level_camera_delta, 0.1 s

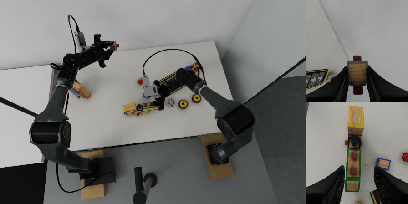R -21 781 320, -50 87 -2, -17 -8 98, 50. L -202 621 520, 51 43 74, 4 -88 48, 31. Camera 908, -2 93 37, 100 2 0

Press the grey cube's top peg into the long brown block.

R499513493491503499501 L500500500500500500469
